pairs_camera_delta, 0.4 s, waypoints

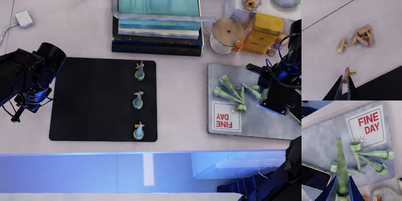R 309 -25 832, -14 41 90, -93 -38 3, 17. L -319 -1 835, -38 22 90, 45 -81 39, 8. Camera 849, 11 -38 -92

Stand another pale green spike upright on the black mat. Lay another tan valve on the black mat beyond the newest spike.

R: position x=+0 y=-1 z=-1 rotation rx=-6.1 ry=+19.3 rz=+41.6 grip=-15 | L: position x=+4 y=-9 z=+2 rotation rx=-4.2 ry=+7.1 rz=+8.8 grip=-8
